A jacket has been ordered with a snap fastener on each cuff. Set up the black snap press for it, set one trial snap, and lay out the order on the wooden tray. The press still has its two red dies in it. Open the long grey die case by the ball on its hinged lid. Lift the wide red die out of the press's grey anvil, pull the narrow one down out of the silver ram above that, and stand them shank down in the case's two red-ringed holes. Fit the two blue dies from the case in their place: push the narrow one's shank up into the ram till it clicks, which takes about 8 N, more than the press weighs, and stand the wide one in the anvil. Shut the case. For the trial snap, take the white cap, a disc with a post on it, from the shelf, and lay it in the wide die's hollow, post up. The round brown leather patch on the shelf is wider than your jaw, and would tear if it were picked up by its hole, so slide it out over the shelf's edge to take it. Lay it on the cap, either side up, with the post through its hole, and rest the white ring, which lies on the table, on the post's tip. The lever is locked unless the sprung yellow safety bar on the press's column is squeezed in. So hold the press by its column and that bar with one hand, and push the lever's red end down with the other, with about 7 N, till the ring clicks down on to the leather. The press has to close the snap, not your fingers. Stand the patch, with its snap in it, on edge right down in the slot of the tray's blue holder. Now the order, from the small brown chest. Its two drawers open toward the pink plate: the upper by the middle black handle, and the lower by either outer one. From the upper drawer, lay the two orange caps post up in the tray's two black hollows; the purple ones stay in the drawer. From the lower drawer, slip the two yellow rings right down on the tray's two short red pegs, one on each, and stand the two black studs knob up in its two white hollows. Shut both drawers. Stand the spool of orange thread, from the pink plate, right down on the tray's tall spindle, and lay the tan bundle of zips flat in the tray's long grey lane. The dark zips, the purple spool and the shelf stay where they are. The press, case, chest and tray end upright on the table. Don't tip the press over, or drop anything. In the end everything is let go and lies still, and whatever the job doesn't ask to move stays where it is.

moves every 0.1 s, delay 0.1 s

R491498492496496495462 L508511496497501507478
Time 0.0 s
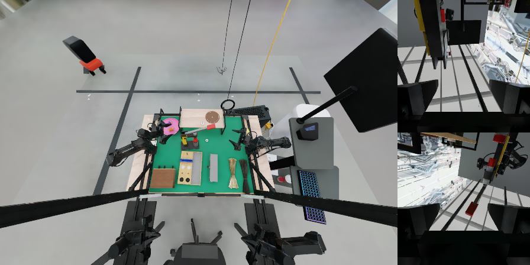C566 R561696331408482535462516409080 L451687340595474516484501599080

R482497484493493490462 L516521491494503513478
R474497477491491487474 L520535481495504522486
R469499474490491485493 L520545475496505528500
R465504469491491484500 L513540476500505525500
R464507467491492484500 L506530482502504519500
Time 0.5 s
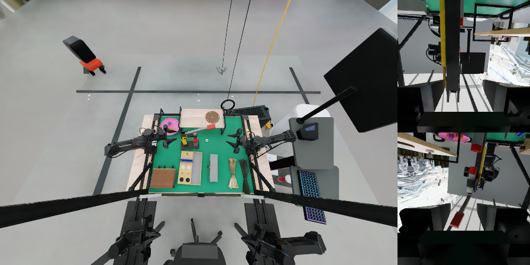C566 R549695321403508523478510403043 L459704331599511510490503599059

R463513463492493484500 L502514490502502509500
R461518461493494484500 L500505496501501503500
R463524458494495484500
R464529457494496484500
R468535455495497484500
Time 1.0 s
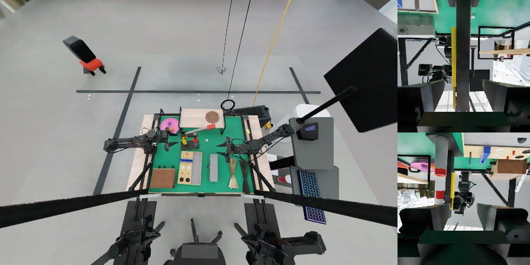C566 R530706300408538511490503401043 L459707328598519509491500600059

R471537456497498485500
R476540458498498487500
R480541460498498488500
R486534469499499490500
R491525477499500493500
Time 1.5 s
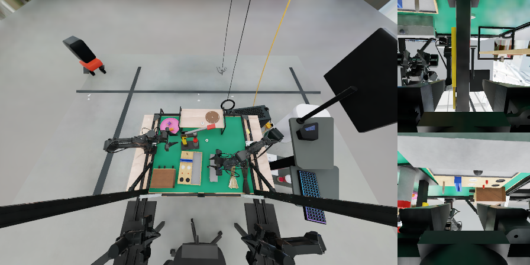C566 R519725281419558506493501400043 L459707328598519508491500600059

R496514489499500496500
R499505497
hold
hold
hold
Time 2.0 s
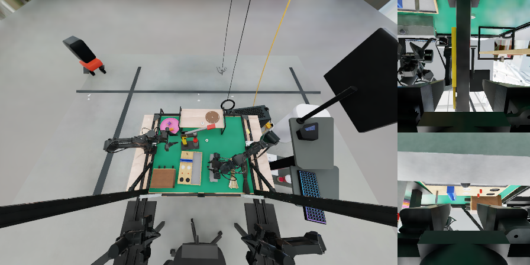C566 R518728278421561506493501400043 L459707328598519508491500600059

R500504499499500490500 L509499501
R501508499499500481500 L518500501
R501511499498500472500 L523500502
R501514499497500467500 L524500502
R501514499497500466500 L522501502
R502517500498500467500 L519499502
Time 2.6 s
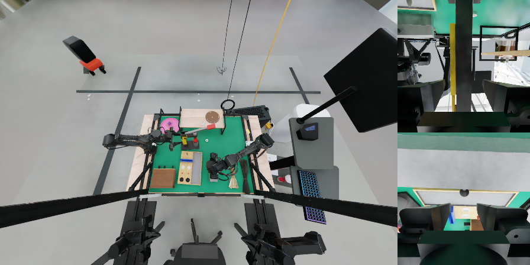C566 R518733278457590503493500400043 L469708329598519508492500600059

R502521499498500474500 L511500501
R502522500498500480500 L504500501
R502515500499500490500
R501505500500500497500
hold
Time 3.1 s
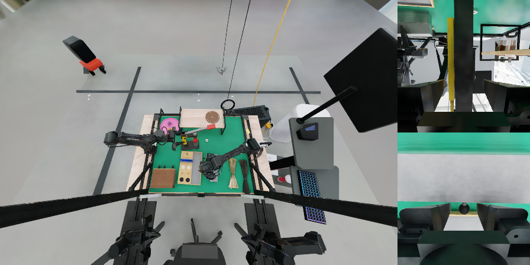C566 R519741278484599501493500400043 L472708329598519508492500600059

hold
hold
hold
R500500501500500500465 L500501499500500500460
R500500501500500500465 L500500500500500500460
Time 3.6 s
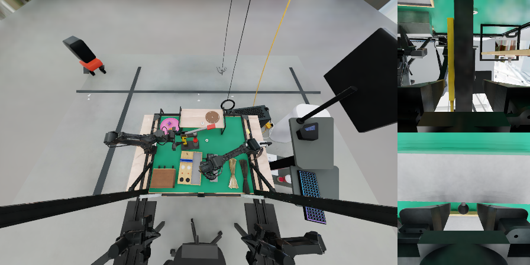C566 R519741278484599501493500400031 L472708329598519508492500600047

R500501500500500500477 L500500500500500500465
R500501500500500500491 L500499500500500500484
R500500500500500500491 L500500500500500500487
R500500500500500499491 L500499500500500500487
L499500500500500500487
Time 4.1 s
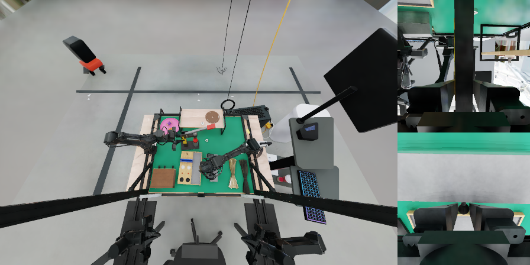C566 R519741278484599501493500400018 L472708329598520508492500600025

R504490500500500503490 L500501500
R509479500500500506490
R515474500501500508490
R519473500501500508490
R524477499501500508490
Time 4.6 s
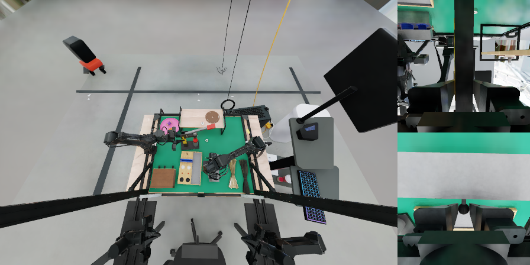C566 R524732277475597502493500400018 L472708329598519508492500600025

R527481498501500509490
R530488499501500509490
R532491498500500509490
R532497498500500508490
R532502498500500508490
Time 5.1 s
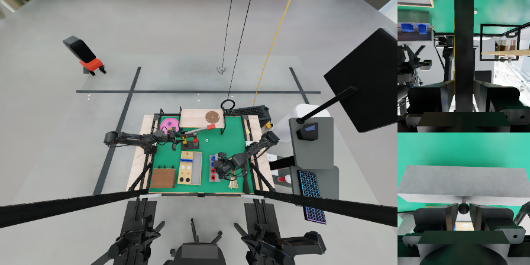C566 R540727277461592503493501400018 L472708329598519508492500600025

R530507498500500509490
R529511498501501509490
R525516497501501509490
R523519497500500509490
R519524498500500509490
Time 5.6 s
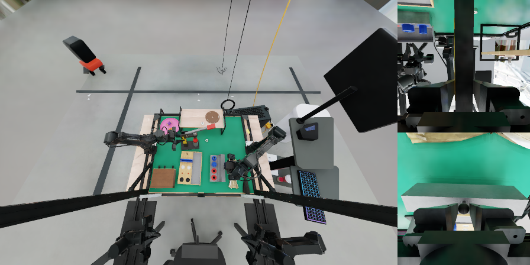C566 R553733276447585505493501400018 L472708329598519508492500600025

R515528498500500508490
R509528499501500507490
R504526499500500507490
R501515499500500504490
R500504500
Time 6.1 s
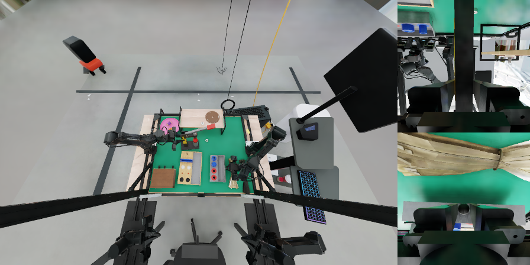C566 R558745275437578504494501400018 L472708329598519508492500600025

hold
hold
hold
R499499500500500500527
R499499500500500500526
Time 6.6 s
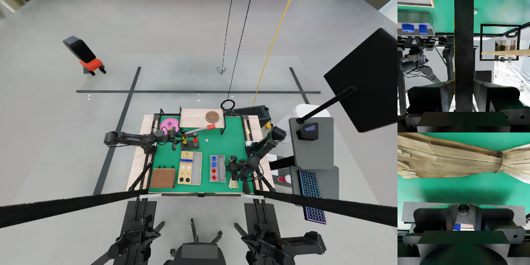C566 R558745275437578505494501400023 L472708329598519508492500600025

R500500500500500500520
hold
hold
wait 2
R500487502
R500474503499501500500
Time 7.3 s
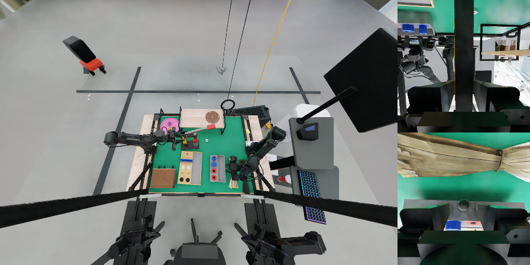C566 R558743275437578504493500400042 L472708329598519508492500600025

R488466518496501502500
R477465532493501503500
R459474535494501505500
R448482529495501507500
R443487529498500508500
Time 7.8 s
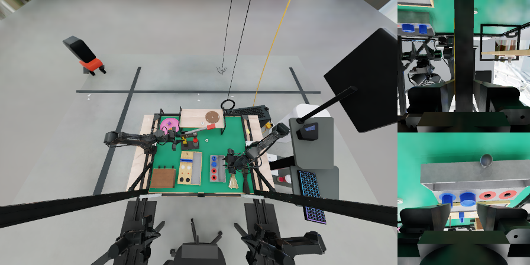C566 R543730288433574499491491401042 L472708329598519508492500600025

R443489532499500509500
R446493537501500509500
R448494541502500509500
R453495546504500509500
R456495548505501510500
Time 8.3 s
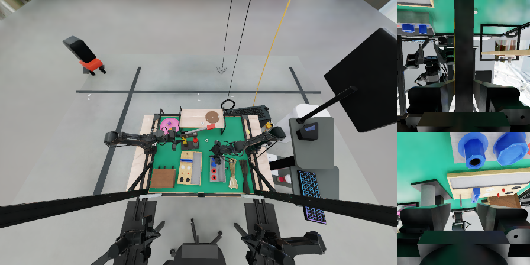C566 R517726307422563501492491401042 L472708329598519508492500600025

R463497551506501510500
R467497553507501509500
R477498543505501507500
R484499532504500505500
R493500515502500503500
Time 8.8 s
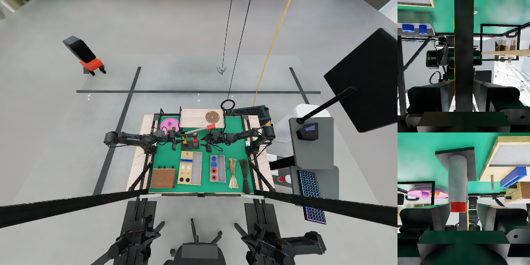C566 R503725328415552507491499400042 L472708329598519508492500600025

R497500505
hold
hold
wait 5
R489500501500500500507
R477499503500499500507
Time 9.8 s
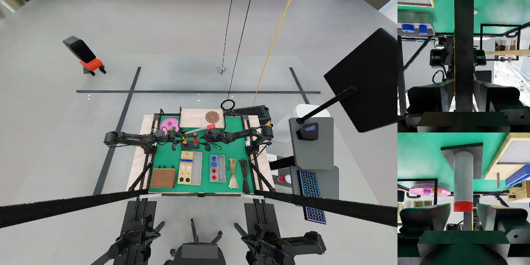C566 R501725331414550507491500400045 L472708329598519508492500600025

R473499503500499500505
R476500502
R486500501
R496501500
hold
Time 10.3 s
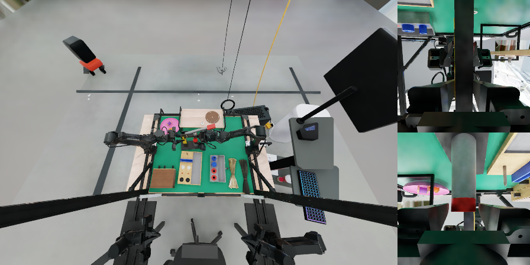C566 R492725332414550507492499400049 L472708329598519508492500600025

hold
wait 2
R500500500500500501476
R500500500500500500476
R500500500500500500485
R500500501500501500486
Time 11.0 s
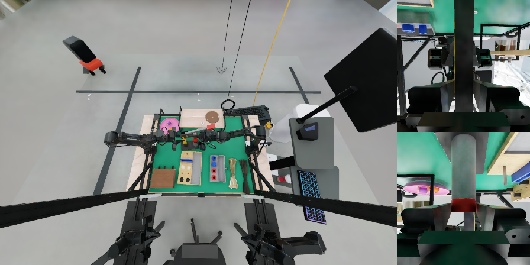C566 R492726332414551507492499400040 L472708329598519508492500600025

R500500500500500500486
R500500500500500500486
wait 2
R500493500
R500485500
R500482500
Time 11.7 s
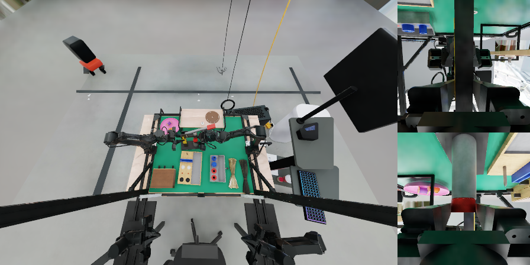C566 R492724332414551507492500400040 L472708329598519508492500600025

R500482500
R501486500
R502490500
R515495498
R528499497
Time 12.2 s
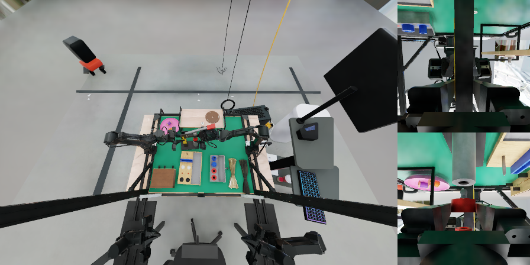C566 R494718331414551507492500400040 L472708329598519508492500600025

R526508475499499499490
R518515454499499497490
R512518440499498497490
R509518438498498497490
R511517438499498498490
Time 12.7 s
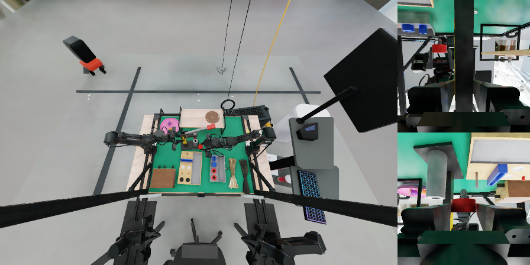C566 R503724310416554504495499400040 L472708329598519508492500600025

R514517438499498498490
R520516440
R523515441500499500490
R528515444500498500490
R531514444500497501490
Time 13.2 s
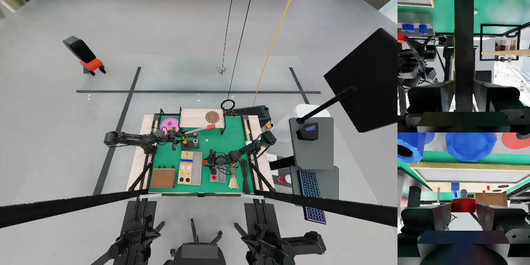C566 R513732279417555501498499400040 L472708329598519508492500600025

R534512449500497502490
R537511451501498503490
R531508463500498502490
R524505474500499502490
R511502489
